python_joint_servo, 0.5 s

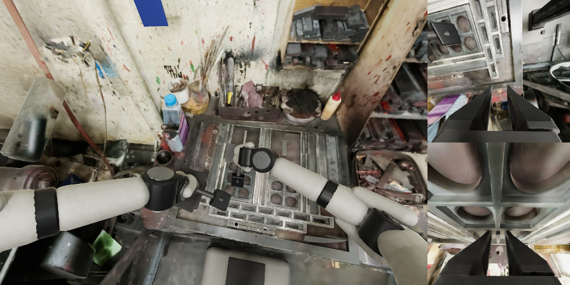R joints -39 13 -63 -89 -84 -20 -70, 490 72 16, 49 -2 -87, 2 100 -1, 24. L joints -101 66 -113 -128 16 33 -46, 271 188 130, 0 0 -100, -98 19 0, 28. Camera 123 43 735, 48 17 -86, 17 -98 -10
right.servo_j([-0.686, 0.229, -1.108, -1.553, -1.461, -0.350, -1.221])
right.gripper.move(0.024)
left.servo_j([-1.769, 1.144, -1.980, -2.227, 0.277, 0.579, -0.804])
left.gripper.move(0.028)

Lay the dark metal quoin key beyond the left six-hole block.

right.servo_j([-0.735, 0.284, -1.084, -1.655, -1.364, -0.368, -1.292])
right.gripper.move(0.025)
left.gripper.move(0.027)
